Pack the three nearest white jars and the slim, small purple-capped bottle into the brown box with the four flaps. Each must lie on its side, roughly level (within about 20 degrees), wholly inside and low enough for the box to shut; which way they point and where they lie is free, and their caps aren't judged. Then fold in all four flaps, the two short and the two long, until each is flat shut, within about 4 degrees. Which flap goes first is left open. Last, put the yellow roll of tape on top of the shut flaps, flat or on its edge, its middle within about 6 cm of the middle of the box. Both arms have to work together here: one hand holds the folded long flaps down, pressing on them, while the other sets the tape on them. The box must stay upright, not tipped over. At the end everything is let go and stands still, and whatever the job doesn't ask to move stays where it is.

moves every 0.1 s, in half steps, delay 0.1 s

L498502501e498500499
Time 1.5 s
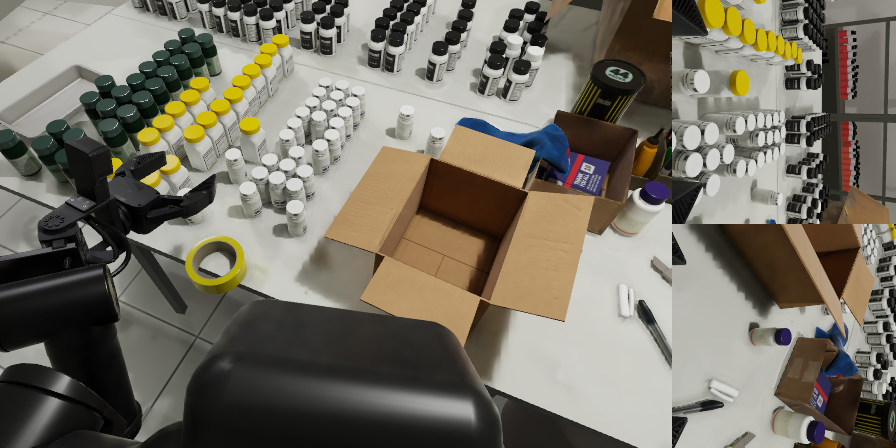C554 R616638293485556581598500518103e582650198 L441639382546527585588501452103e427668265

L494506500501498502500e490498492
L487514499499498504500e476496481
L481522497498496507500e462494475
L474526497498494509500e452490467
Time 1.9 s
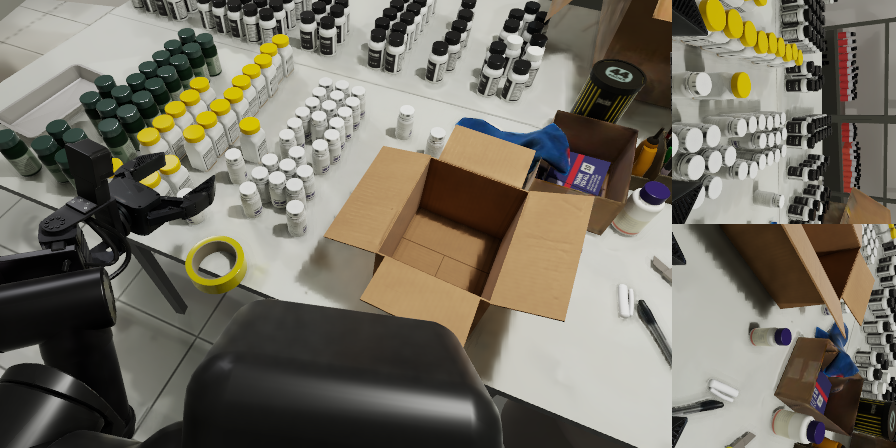C554 R616638293485556581598500518103e582650198 L440640383544527585588503453103e424667263

L471532493497494511500e444486459
L469534492497494511500e437480457
L468534490496494509500e431474452
L469534485494492508500e427466451
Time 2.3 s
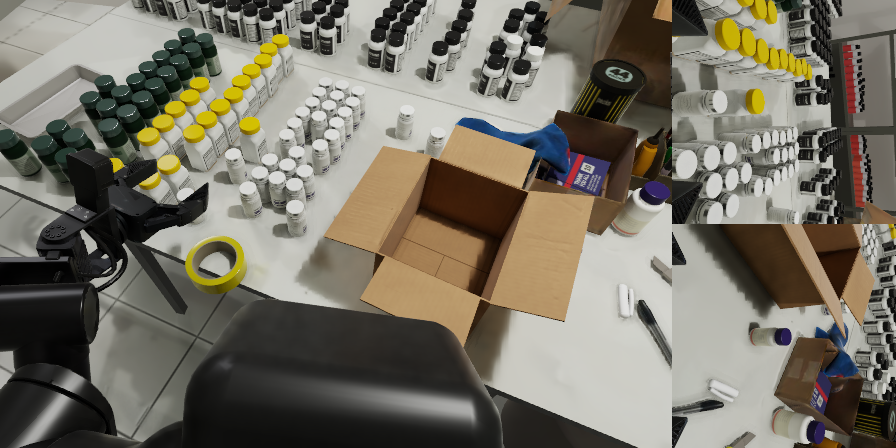C554 R616638293485556581598500518103e582650198 L435644382539530587590508457103e413664255

L469534484494492508500e426458454
L470532481493492506500e426452456
L472534481490490503500e427446459
L473532478488490503500e429442467
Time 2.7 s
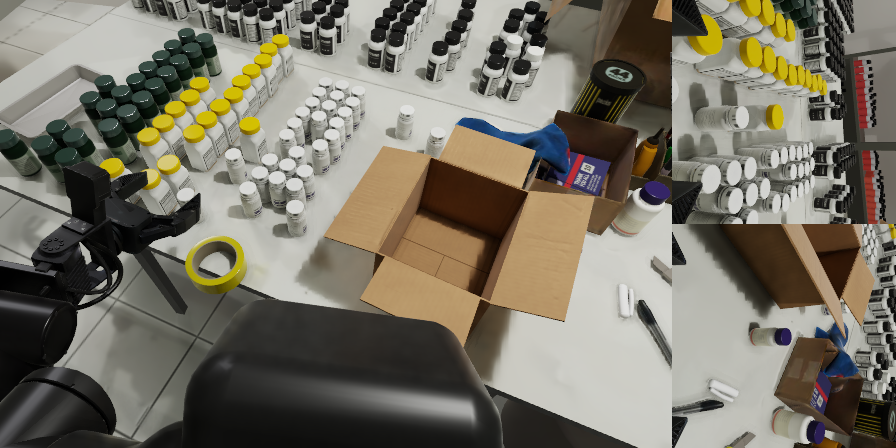C554 R616638293485556581598500518103e582650198 L430649379533533588592509463103e399656247

L475532478486488502500e435440472
L477530477485488500500e440440479
L479530477485488500500e446440483
L479532477485488500500e453442488
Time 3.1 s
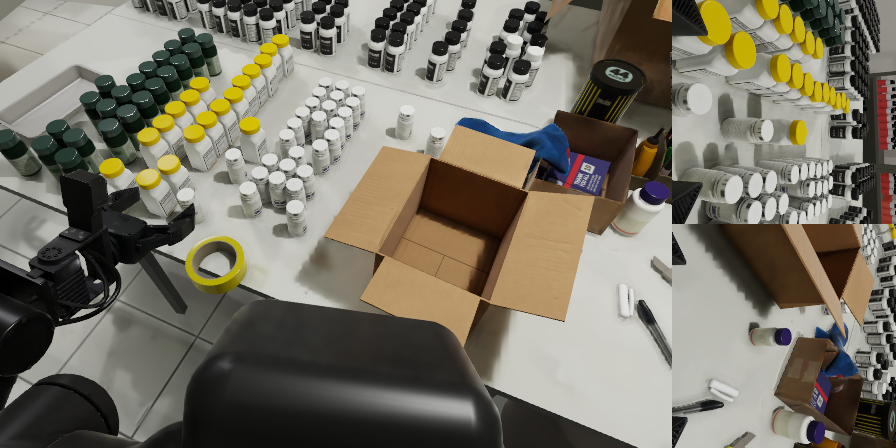C554 R616638293485556581598500518103e582650198 L426654375525540588595505470103e387645242

L482532478484490500500e459448492
L484530479485490500500e467456499
L486520485488490501500e475464500
L490520486490494501500e482472501
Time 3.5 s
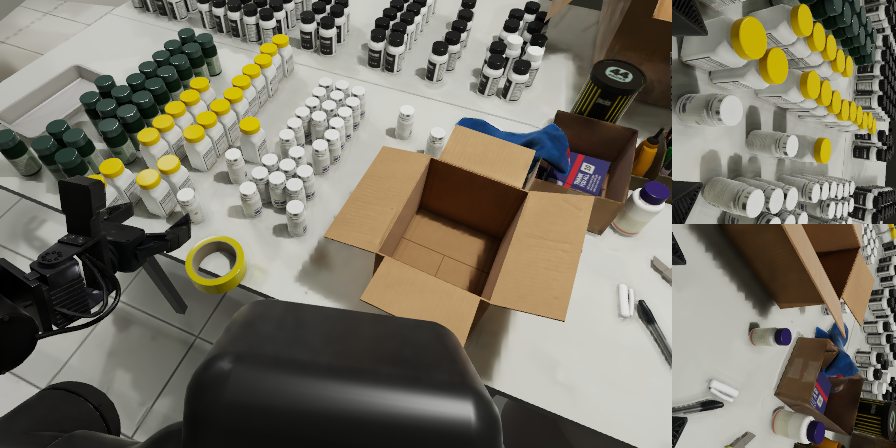C554 R616638293485556581598500518103e582650198 L423659371519548585598501478103e379636240

L494510493494496502500e488482501
L497508495e496492499
hold
hold
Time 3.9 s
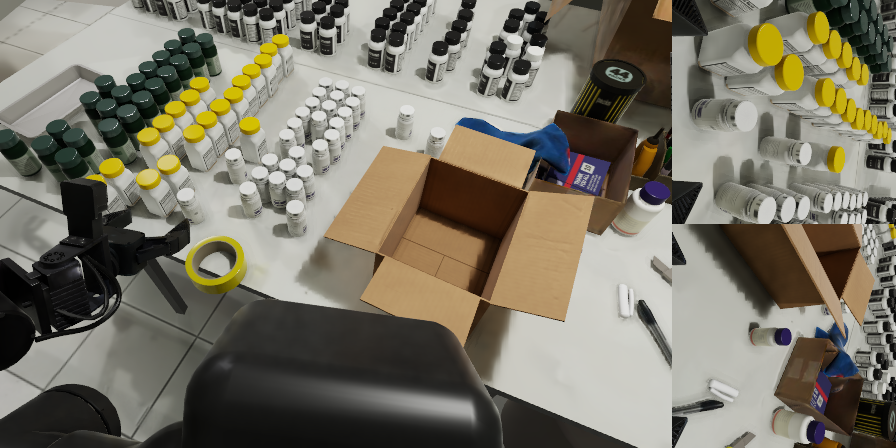C554 R616638293485556581598500518103e582650198 L422661370516552584598501481103e377632241

hold
hold
L503506510500502500460
L506514521500502500460
L507530544500500500460
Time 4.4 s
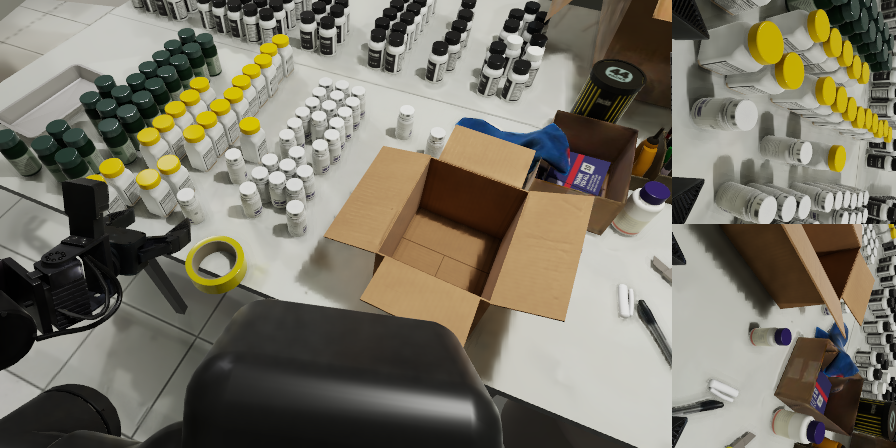C554 R616638293485556581598500518103e582650198 L422662371517552584598500480092e377632242

L512540559500500500470
L515542564500500500486
L515538564500500500494
L514528554
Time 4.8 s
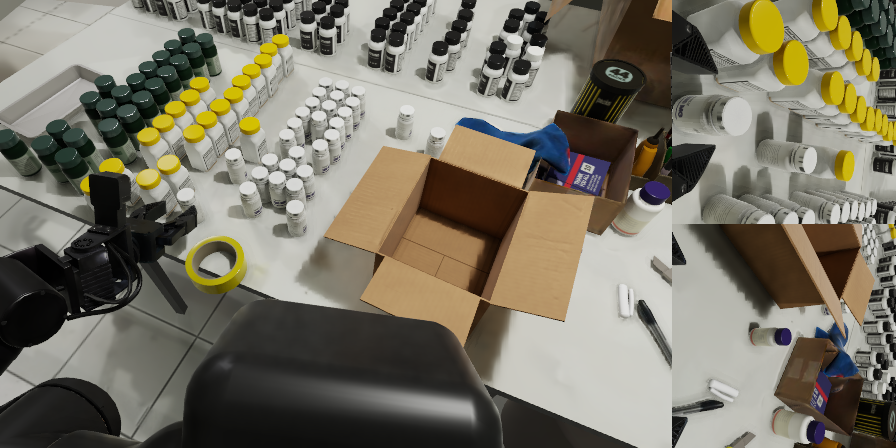C554 R616638293485556581598500518103e582650198 L424669380517552584598500481056e376634251

L510516547
L507508533
L502504524
L501500512
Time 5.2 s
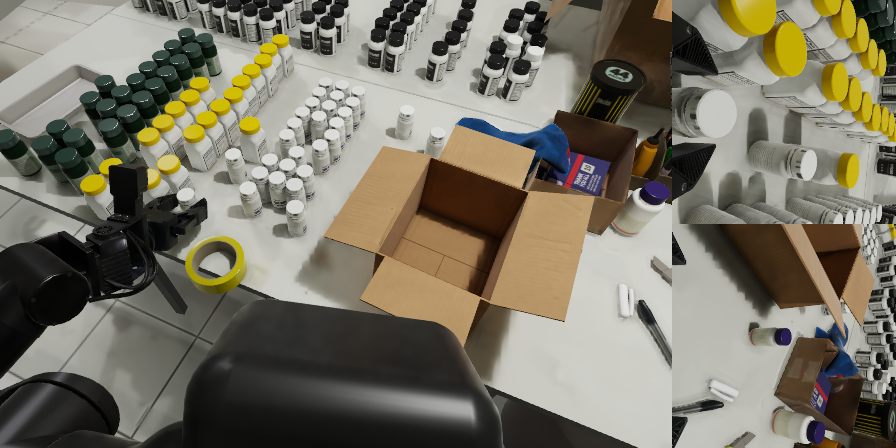C554 R616638293485556581598500518103e582650198 L426674389517552584598500480054e376635261

L500498506
hold
hold
hold
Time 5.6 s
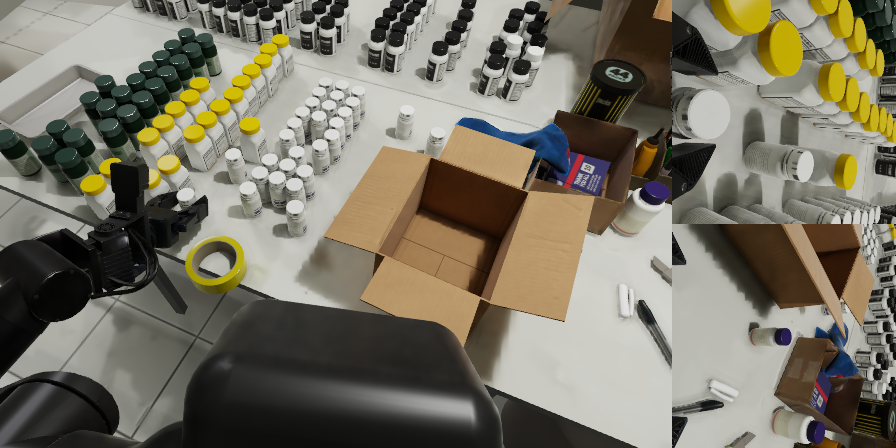C554 R616638293485556581598500518103e582650198 L427674390517552584598500480054e377635262

R500500500500500500494 L500500500500500500494
R500500500500500500494 L500500500500500500494
R500500500500500500488 L500500500500500500488
R500500500500500500488 L500500500500500500488
R500500500500500500488 L500500500500500500488
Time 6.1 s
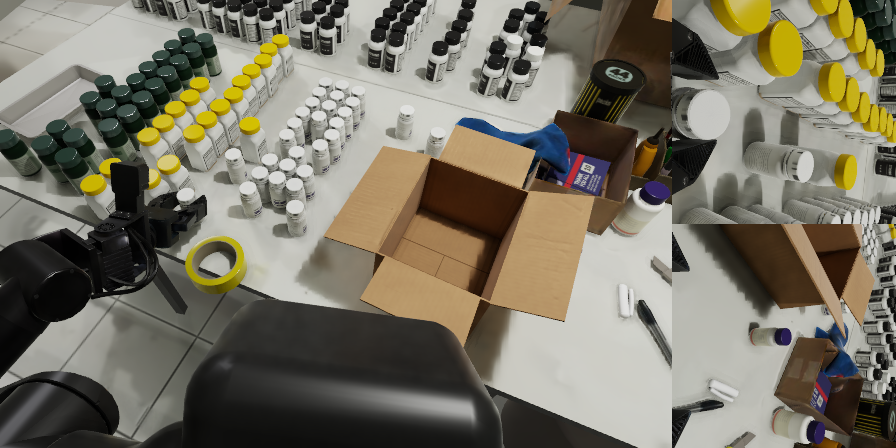C554 R616638293485556581598500518094e582650198 L427674390517552584598500480045e377635262

R500500500500500500488 L500500500500500500488
R500500500500500500488 L500500500500500500488
R500500500500500500488 L500500500500500500488
R500500500500500500488 L500500500500500500494
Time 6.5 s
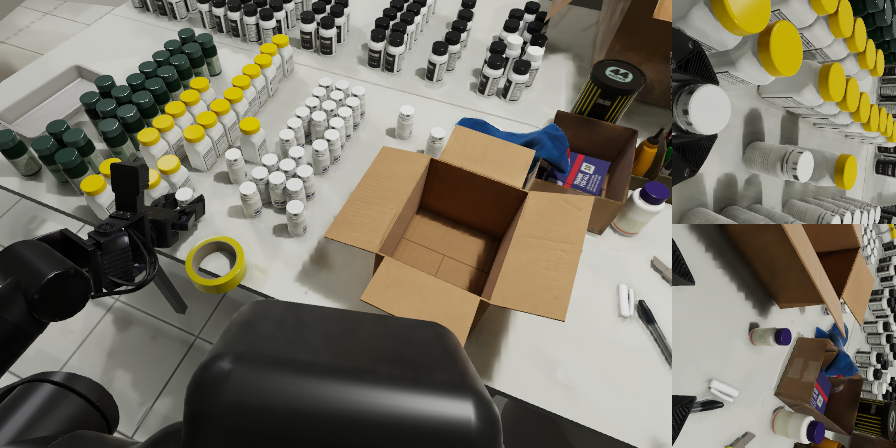C554 R616638293485556581598500518079e582650198 L427674390517552584598500480038e377635262

R500500500500500500488 L500500500500500500494
R500500500500500500488 L500500500500500500494
R500500500500500500488 L500500500500500500504
R500500500500500500492
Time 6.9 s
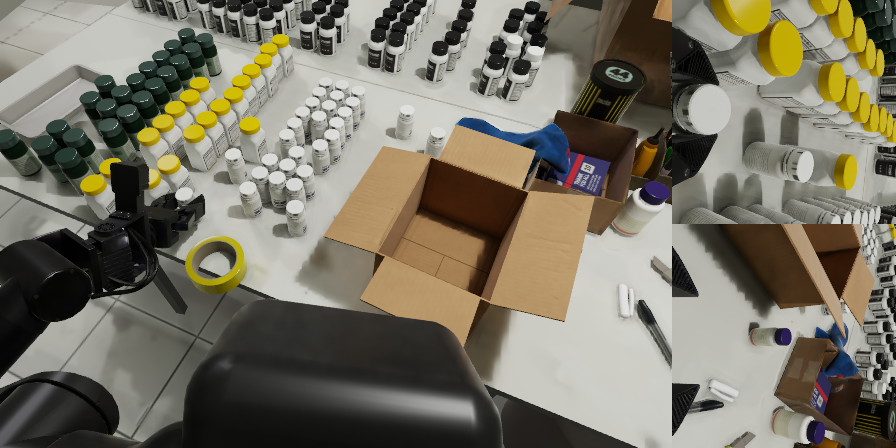C554 R616638293485556581598500518066e582650198 L427674390517552584598500480038e377635262

hold
hold
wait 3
R497512521500496500500 L499478496
R495522545502492499500 L498456492
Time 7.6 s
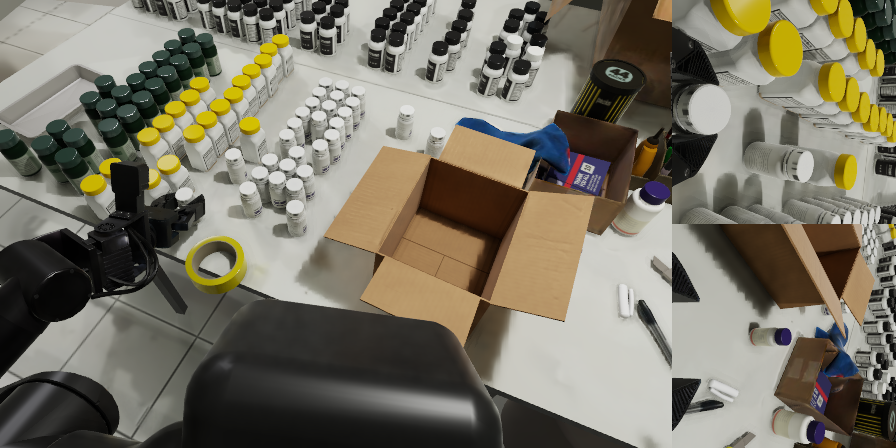C554 R616638293485556581598500518058e582650198 L427674390517552584598500480038e377635262

R489542584502484501500 L508416483502506501500
R485556614503478503500 L516392475501510504500
R480564627503474503500 L550400472500526508500
R481564629503474503500 L583418470499542511500
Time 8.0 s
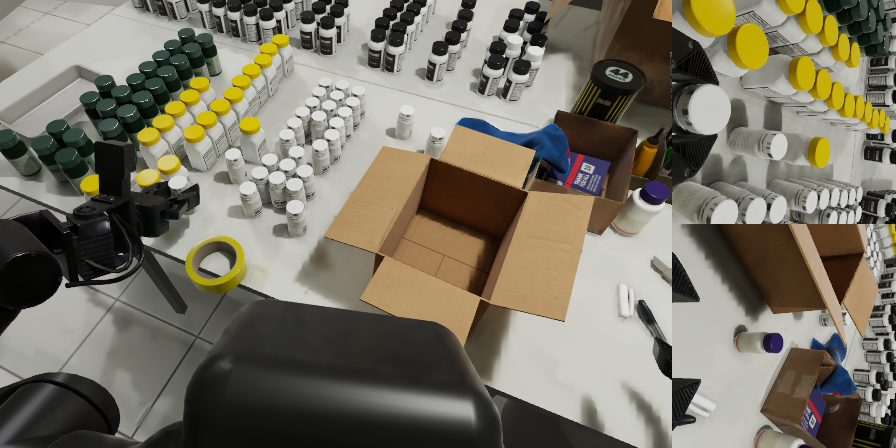C554 R615647311476555580596499529058e586652206 L430658386521554582597501474038e373629263

R480564627503476503500 L603434466497550513500
R482564627505476503500 L607436467498552515500
R485548599502482501500 L611440464496554518500
R490534571501488502500e527492547 L611442464496554518500
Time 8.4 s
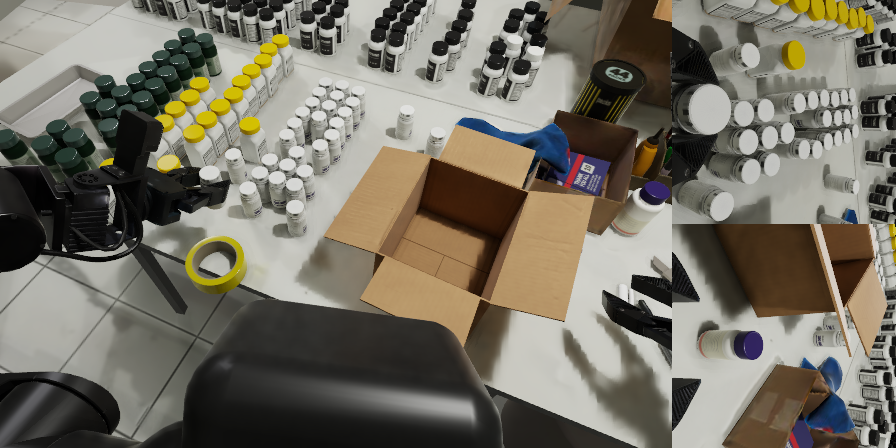C554 R612660335462552576590500544058e593653219 L451646378544559568581506442038e369612274

R495512536502494499500 L605442468496552518500
R499506511 L603450466497552519500
L602456464497552519500
L606460461495554520500
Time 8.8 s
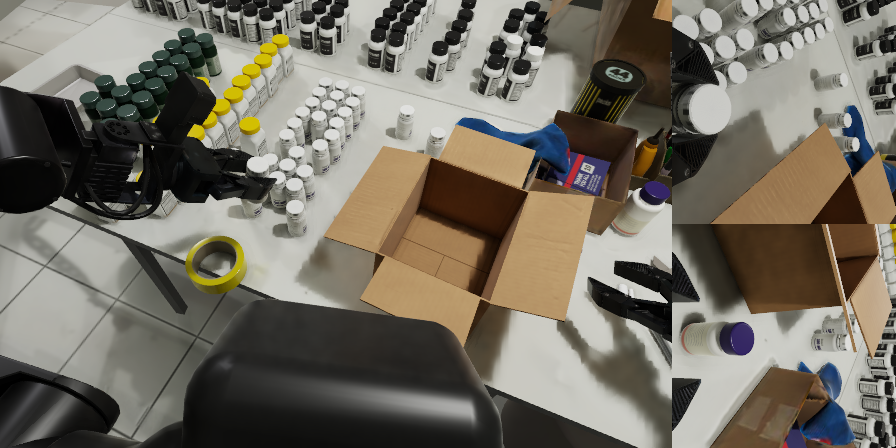C554 R611663342459552575588500548058e595652224 L474634370560565545553510416038e373578288

L610474462494554518500
L616488461494552518500
L619508458494552518500
L623514457494554516500
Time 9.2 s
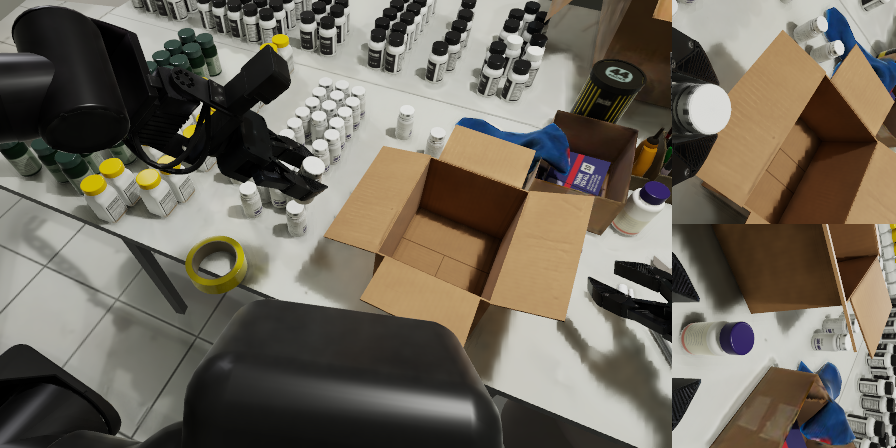C554 R611663342459552575588500548058e595652224 L497628362565574518516510402038e391555301

L623520455492554517500
L623520457493554514500
L623518457493554514500
L621518455493552514500
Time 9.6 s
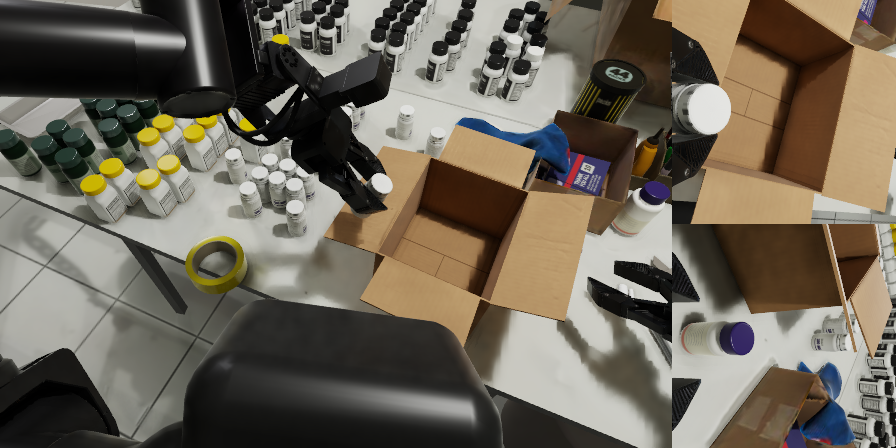C554 R611663342459552575588500548058e595652224 L520630353558581491477506403038e416549314

L596514466494540510500
L570512475496526507500
L534508489499512504500
L515504494
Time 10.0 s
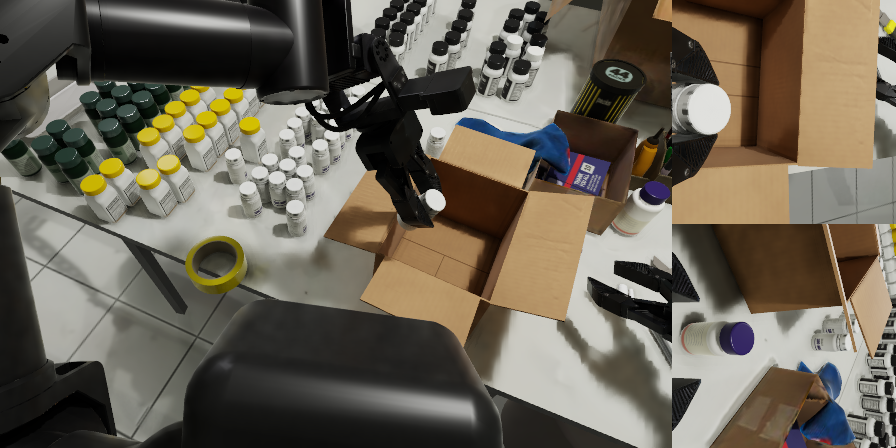C554 R611663342459552575588500548058e595652224 L537632348548584475454500411038e436551320

L502500499
hold
hold
R493508512 L502522499503500505508
R486518524 L502544499507500512500
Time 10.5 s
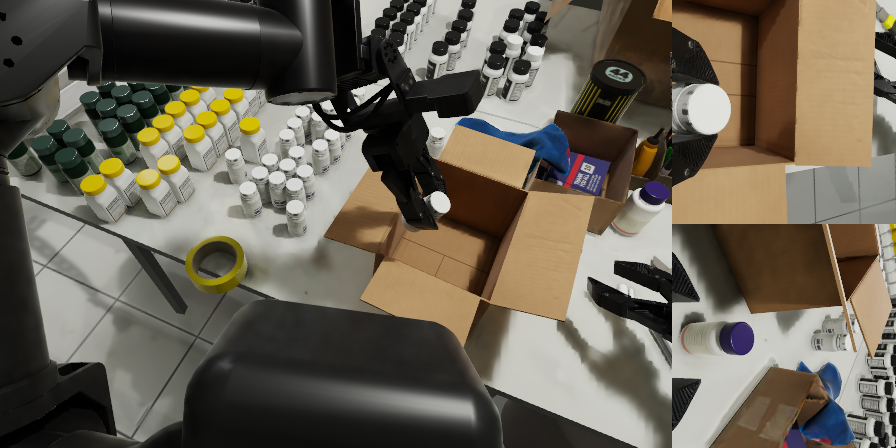C554 R611663342459552575588500548058e595653225 L538633348547585475453500412038e439551321

R473532545 L499590498513500526500
R464544557 L498624499518500537500
R463538555 L495638495516502535500e574550522
R469530548 L493636496512502528500e559568528
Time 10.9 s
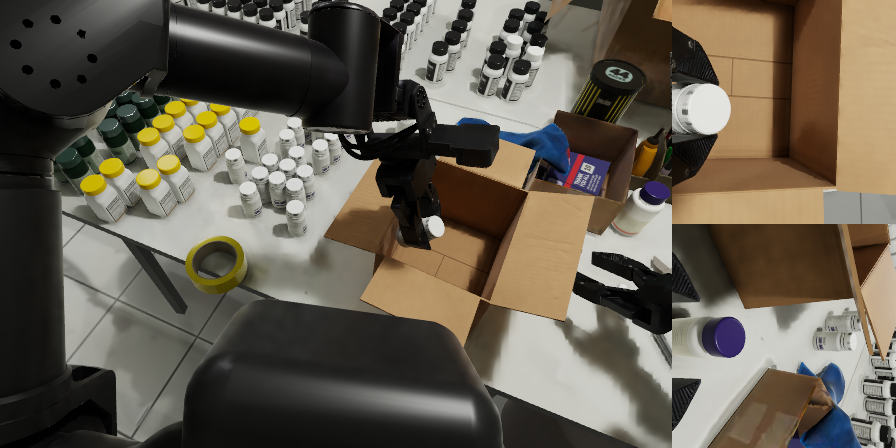C554 R606670351459552575588499548058e594654229 L537651349531594485453502412038e449554321

R480516534 L499614490504500515500
R485510523 L501594489501502510500
R494504510 L506562492e510556522
L514544490e501554520
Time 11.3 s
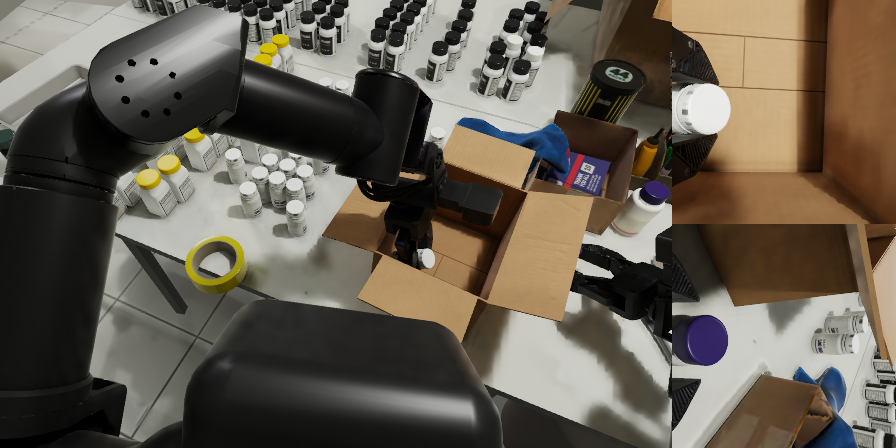C554 R602673357459552575588500548058e593655234 L536671349520598490452501412038e458564325

L525530479
L524526481
L517520487
L511516489e499536511
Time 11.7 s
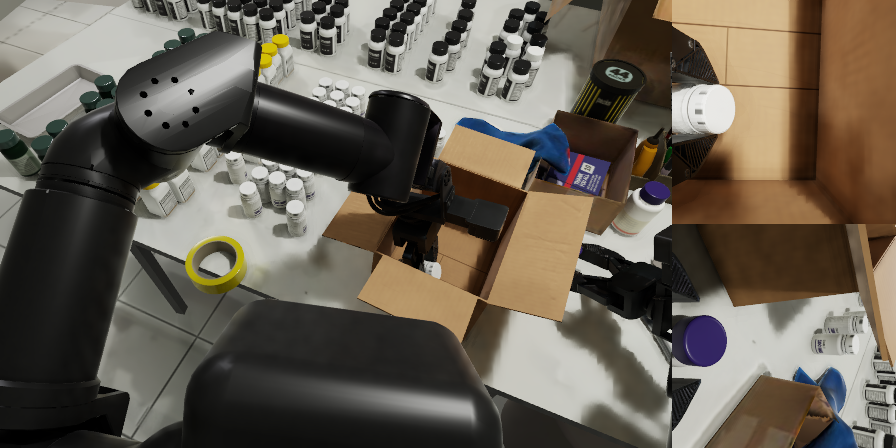C554 R602673358459552575588500548058e593655234 L541677347520597489452500412038e459572328

L505510495e492530510
L504506491
L500502494
hold
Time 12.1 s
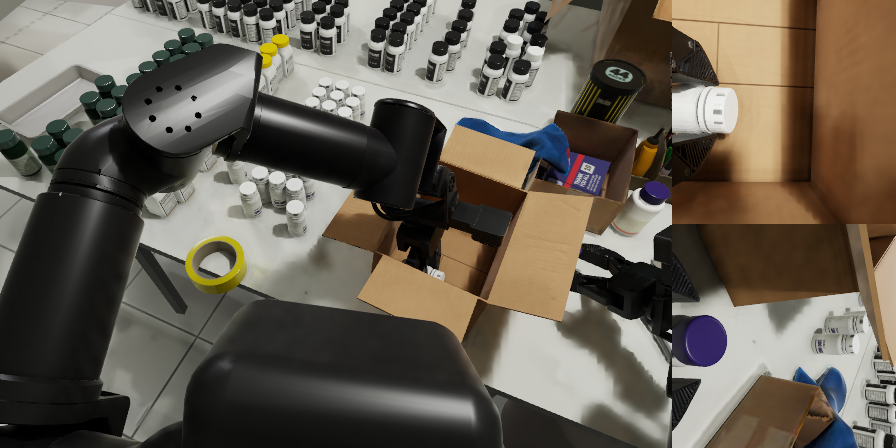C554 R602673358459552575588500548058e593655234 L542678346520598490452500412038e459576329

hold
R500500500500500500494 L499502498500500500514
R502500499500500500494 L499500498500500500506
R502500499500500500488
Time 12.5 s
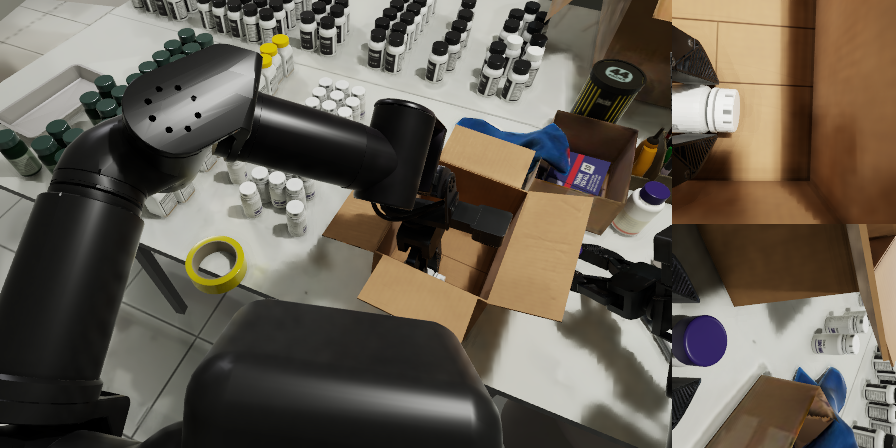C554 R602673358459552575588500548056e593655234 L542679346520597489452500412043e459576329

R500500500500500500488
R500500500500500500488
R500500500500500500488
R500500500500500500488
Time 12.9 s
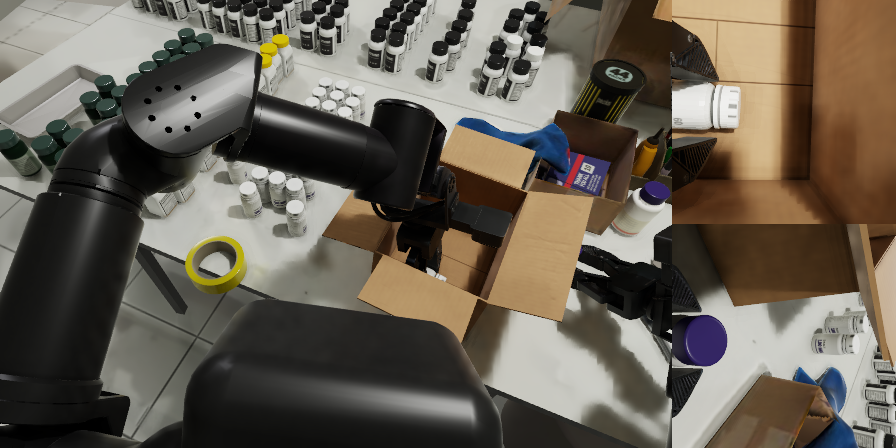C554 R602673358459552575588500548041e593655234 L542679345520597489452500412045e459576329

R500500500500500500488
R500500500500500500488
R500500500500500500494
R500500500500500500494
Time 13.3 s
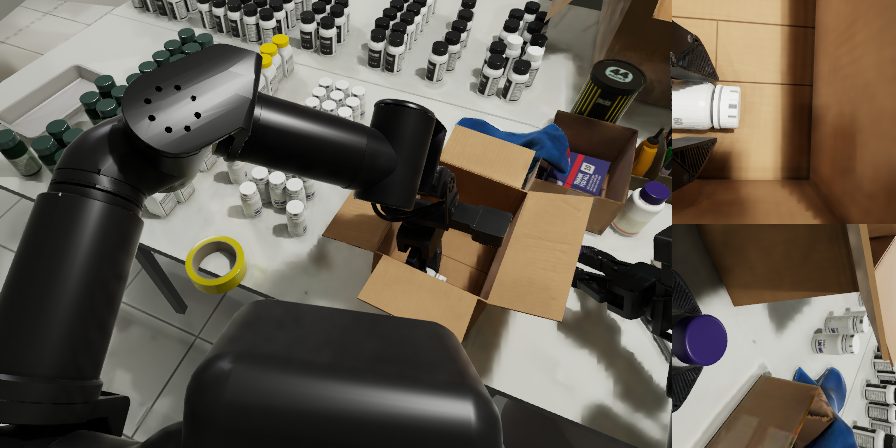C554 R602673358459552575588500548037e593655234 L542679345520597489452500412045e459575329

R505480497500500500494 L498486501
R509460495500500500504 L499470502
R521414492 L497430505501496496500
R526382489 L495400505500492492500e454466500
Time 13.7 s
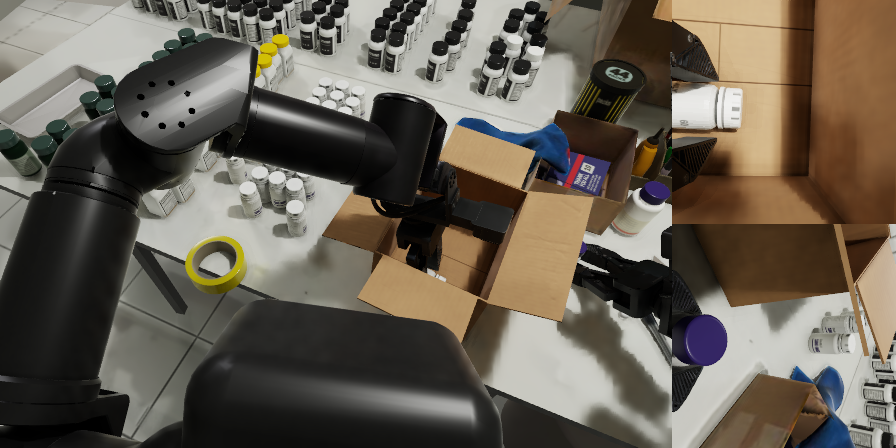C554 R603669357459552575588501548037e595654235 L541674345520597489453500412045e457573328

R532362489 L494374510500486485500e435460499
R532362489 L496364509499484482500
R530362488 L487366514501482479500
R530360488 L478372518503480479500
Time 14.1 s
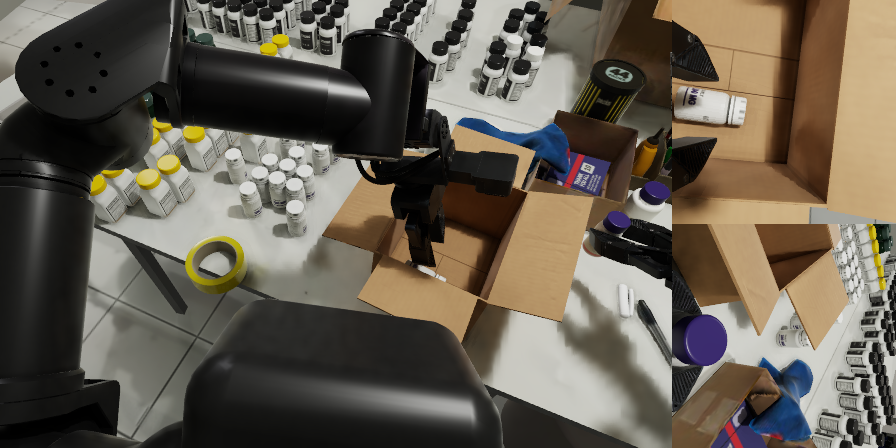C554 R608644354458552575588501548037e604645239 L540651346530595490462502408045e445565327

R509372494497512497500 L441406528502474477500
R490384501493522496500 L413434538501472473500
R443414505492526494500 L386472545499470471500
R457456509492522494500 L427490530499482482500
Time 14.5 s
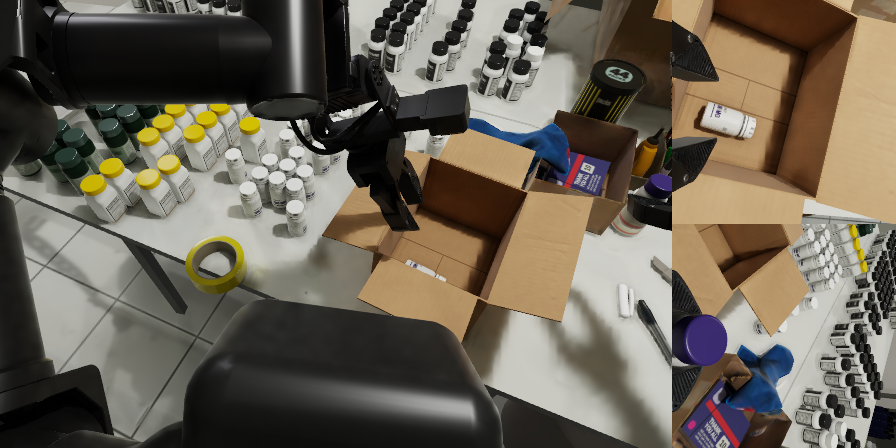C554 R609622353466555576592502539037e614633246 L527634352547588498480509402045e424562324

R441474503481536493500e559366495 L422504527497482482500
R414476502473552491500e565318479 L407530531498476476500
R380480499466564490500e555310504 L380556547497466472500
R369482491461576494500e538338535 L382576538495468472500
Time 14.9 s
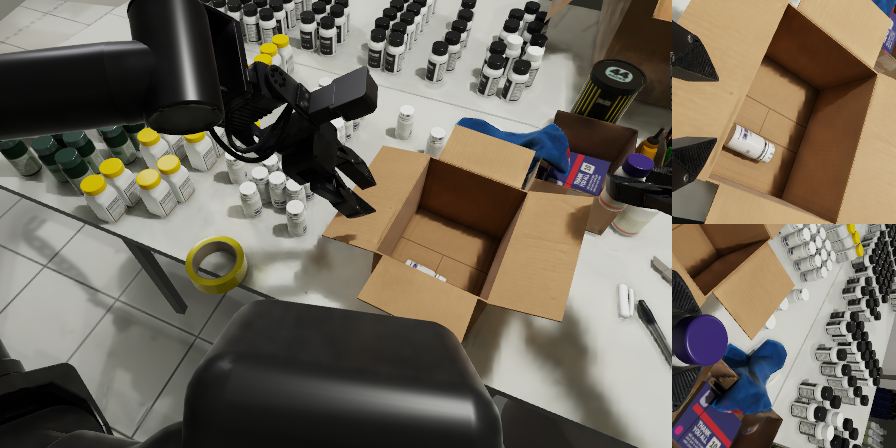C554 R600620359473557578595500532037e619621247 L510636359561579507497511401045e400571318

R399492471458582497500e525362541 L429550519495480483500
R401510456446600500500e505388581 L426554518495480483500
R399536448436614501500e490386608 L413558530500476475500
R391566442423622498500e480332625 L378586539493468473500
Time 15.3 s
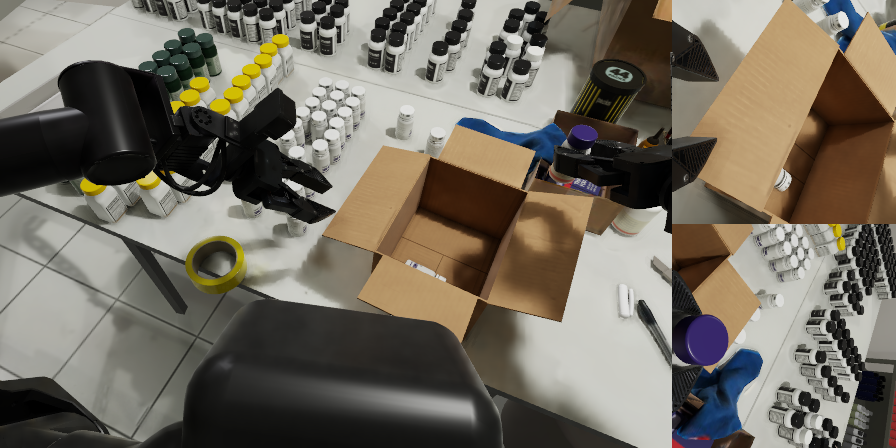C554 R582613367483554583598498521037e621611253 L494645365571568517514510401045e382585305

R392598429412626495500e457276642 L385584533493468473500
R406630420403630486500e418222652 L383582533493468475500
R448638414404624480500e405232639 L409568524495476481500
R487636412409620470500e392242624 L434554516494482487500
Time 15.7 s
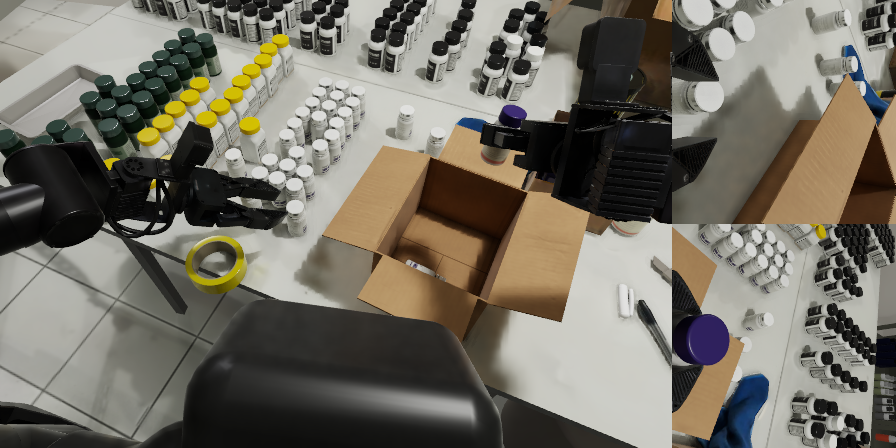C554 R557612371492562578599513500037e618598267 L473658373578554531535503406045e371596290

R537620415422606463500e405278587 L468530504497492495500
R577590426442588460500e425322551 L485516500
R591550445463564462500e450376522 L498504499
R565510472486534477500e474434503
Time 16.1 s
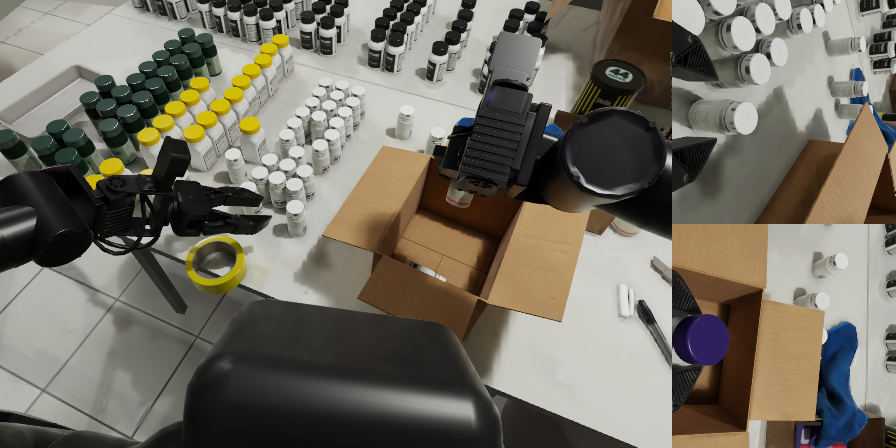C554 R553628362524584549592497460037e609576281 L467663374578551535540500409045e370598287

R520494497500508494500
hold
hold
hold
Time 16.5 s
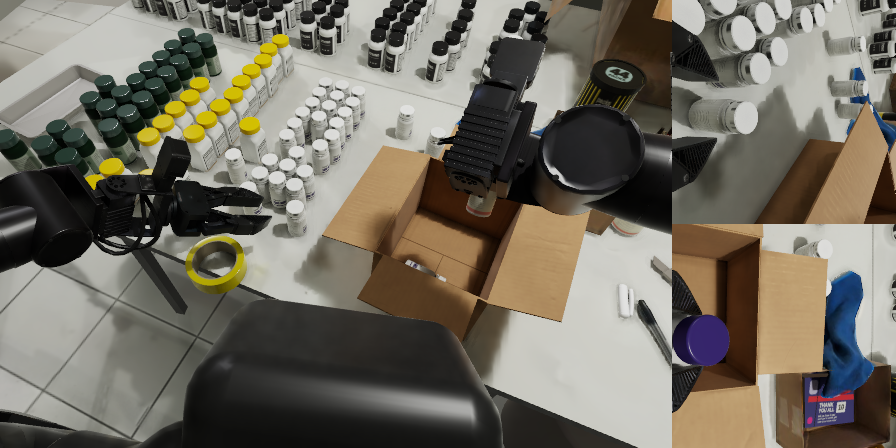C554 R558628360534583544587490452037e606569281 L467663374578551535540500408045e370598287

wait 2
R502524501492502500508 L514510505500500500509
R503550503483504498500 L527518509500500500509
R502600501467506499500 L554534515500502500507
R504634501456506497500e450526561 L570544521
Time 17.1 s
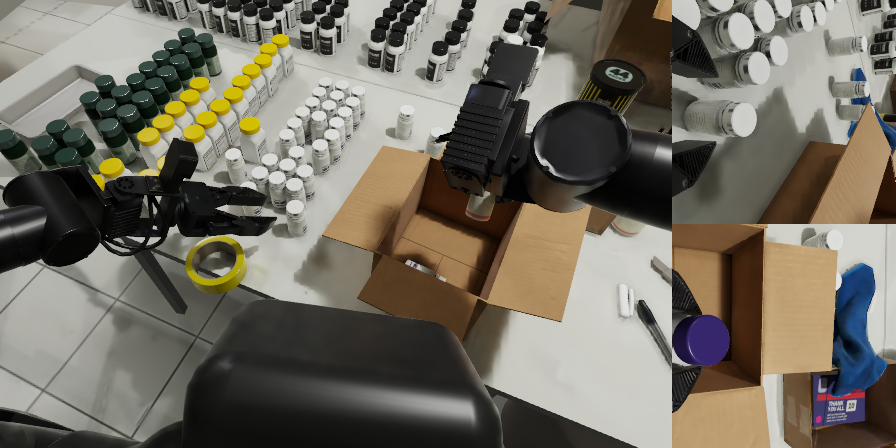C554 R558634361535587536586486451037e603570284 L470665376578551535541501409051e372598291

R513650501456506497500e450538561 L569544517
R518646499462506498500 L559536513
R521626492473506499500 L540522510
R520604489483504498500 L527514507
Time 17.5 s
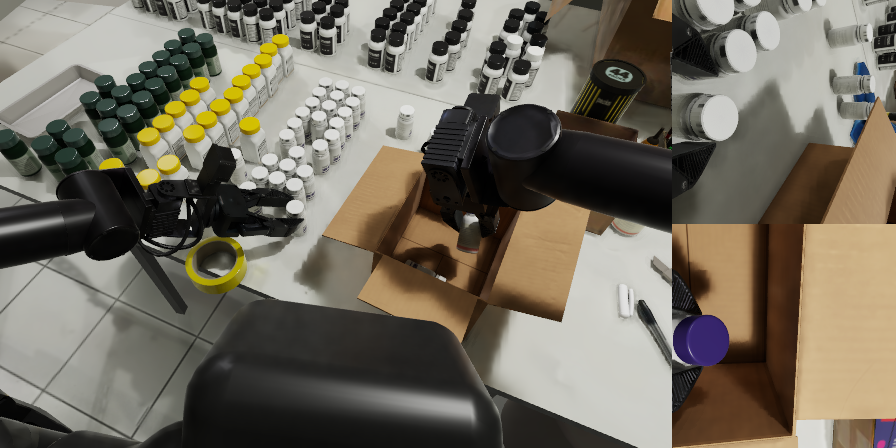C554 R561661361537592511584472453037e595577294 L482672380579551535540501408052e378599302

R520570497491502498500 L512506505
R520550505 L507502502
R518534514
R519528516
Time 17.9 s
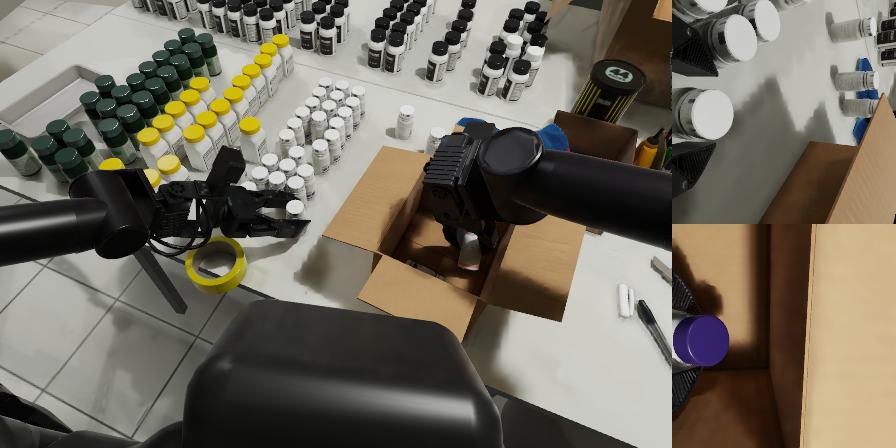C554 R565674362537593505583469454037e593584297 L484674380579552534540501408052e380600304

R513524511
R507520504
R502512499
R499508498
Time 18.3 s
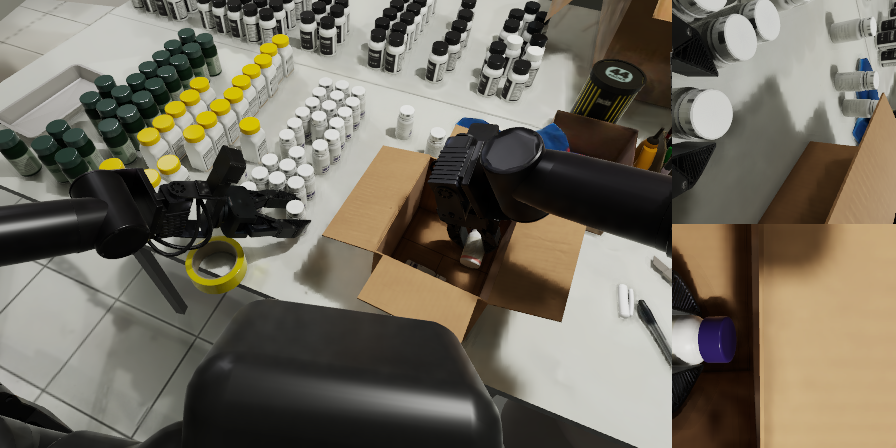C554 R568677365537593505583469453037e592586298 L484674380579552534540500408052e380600304

R499506496
R499506496
R499506496
R499506496
R499506496
R499506496
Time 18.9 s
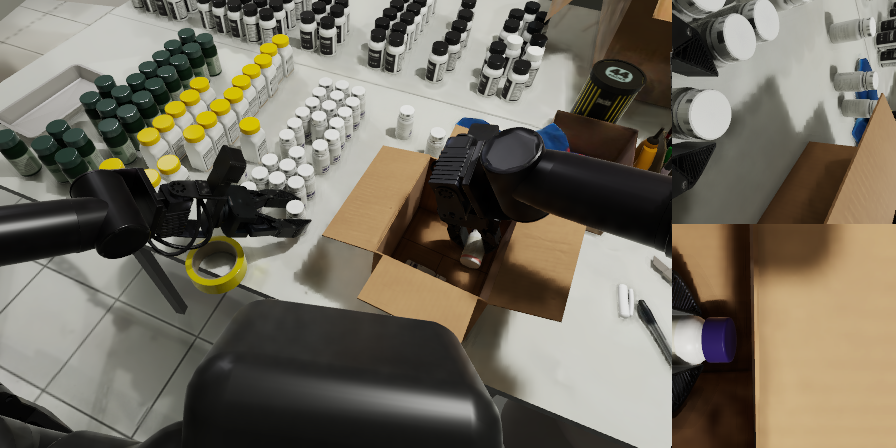C554 R568677365537593505583469453037e592586298 L484674381579551534540500408052e380600304

R497504497
hold
hold
hold
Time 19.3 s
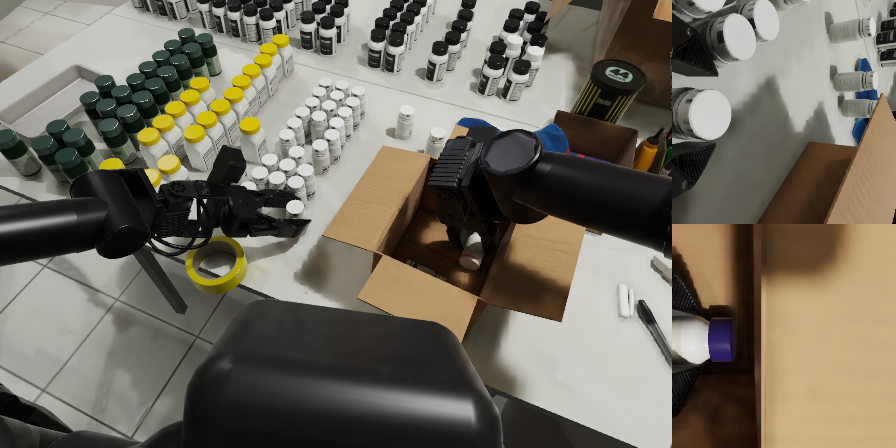C554 R568678364537593505583469454037e592586298 L484674381579551534540500408052e380600304

hold
R500498500500500500514 L500500500500500500494
R500498500500500500506 L500500500500500500494
L500500500498500501488
L500500500498500501488
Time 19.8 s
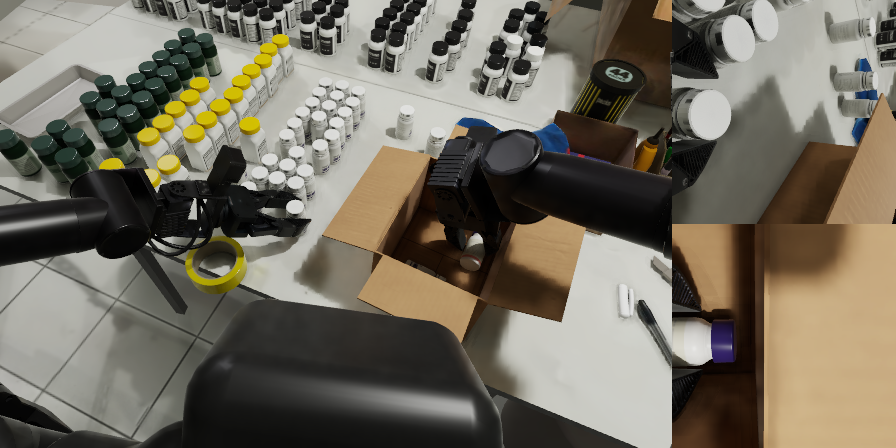C554 R568678364537593505583469454044e592586298 L484674381579551534540500408048e380600304

L500498500500500500488
L500498500500500500488
L499500498500500500488
L500500500500500500494
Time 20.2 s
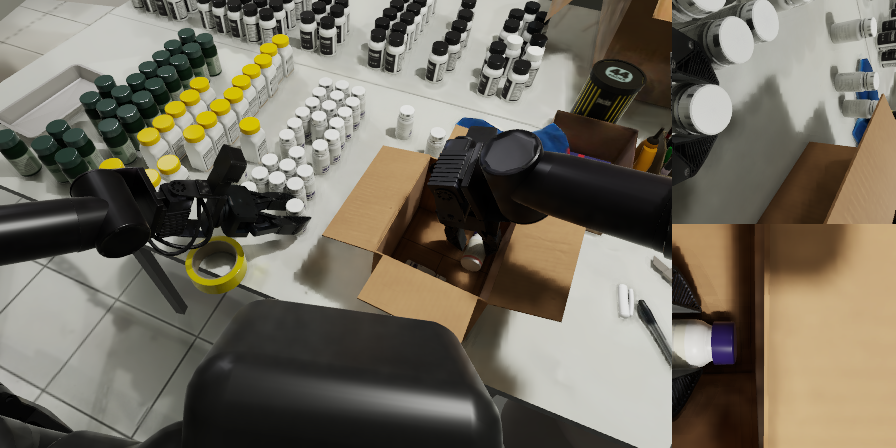C554 R568678364537593505583469454043e592586298 L484674381579552534540500408038e380599305

L500500500500500500494
R494484502 L499476498500500500494
R489470499 L499450498500500500504
R471434499505494503500 L511402501502504501500
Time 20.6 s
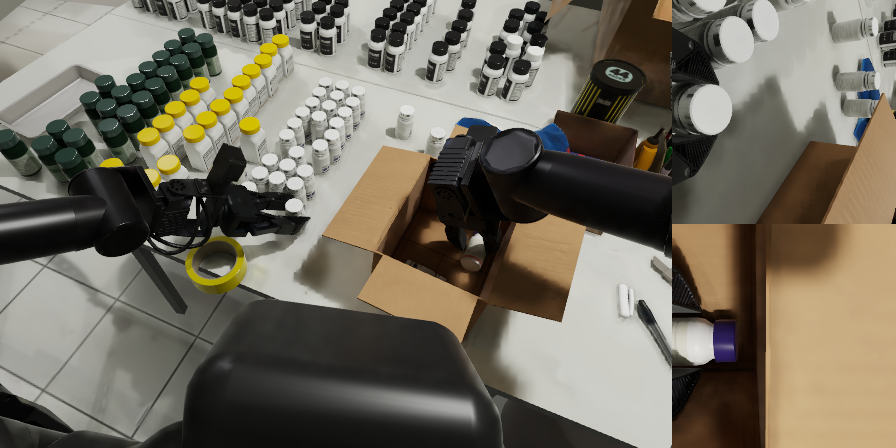C554 R567677364538593504583468454043e592585298 L484672380578553534540500408038e380598304

R460406498508488506500 L521370501503510503500
R460386505513478509500 L550352501508524508500
R462382506515472510500 L570358498512536515500
R492406515518464514500 L587368493511542520500
